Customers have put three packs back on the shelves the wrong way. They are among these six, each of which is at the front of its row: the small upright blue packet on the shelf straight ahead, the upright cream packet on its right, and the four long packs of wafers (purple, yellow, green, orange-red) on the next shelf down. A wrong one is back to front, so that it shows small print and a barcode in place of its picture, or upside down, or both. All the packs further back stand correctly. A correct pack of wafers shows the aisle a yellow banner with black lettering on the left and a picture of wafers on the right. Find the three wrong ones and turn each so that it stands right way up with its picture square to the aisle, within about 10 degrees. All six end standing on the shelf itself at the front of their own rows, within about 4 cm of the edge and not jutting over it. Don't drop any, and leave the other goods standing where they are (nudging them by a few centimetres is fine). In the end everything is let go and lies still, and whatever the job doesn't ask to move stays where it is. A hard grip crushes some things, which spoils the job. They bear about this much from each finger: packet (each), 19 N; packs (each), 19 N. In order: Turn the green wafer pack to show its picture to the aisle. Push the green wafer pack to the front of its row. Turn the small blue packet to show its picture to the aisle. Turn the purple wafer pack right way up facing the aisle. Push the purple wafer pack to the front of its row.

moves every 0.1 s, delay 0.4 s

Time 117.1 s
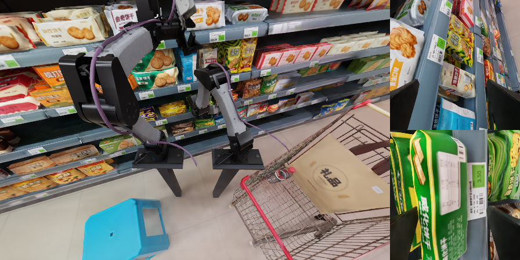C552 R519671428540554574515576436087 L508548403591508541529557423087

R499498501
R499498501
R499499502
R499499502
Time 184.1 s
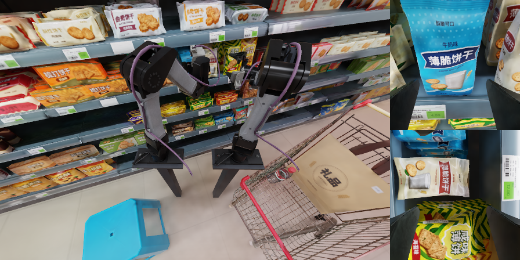C552 R542582417413501549500400503087 L501596421477503597597499523086

R473533491493492501500 L483496479496507500500
R466539489492491501500 L482486479498512497500
R475532492493493501500 L490489487500511495500
R475530492493494500500 L495496490499513495500
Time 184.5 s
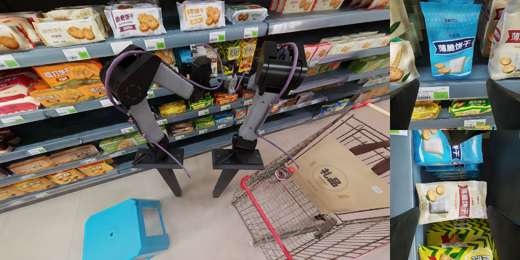C552 R533590414409503541501400509087 L500591410479503598598499521086

R472531491493494500500 L497504490496515496500
R465536487492492500500 L495501488496517494500
R475532491491494500500 L500501492498514493500
R475531491490495499500 L504501492497515492500
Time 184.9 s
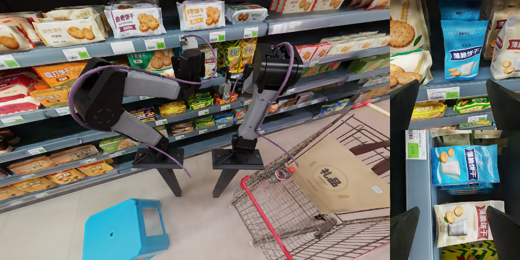C552 R525598411406504534501401515087 L494581404488501599599495512086

R472530489492495498500 L504504491494516492500
R465535486491493498500 L502495489495516489500
R474530490492495498500 L507490493498513489500
R474529490492496498500 L509482492498514488500
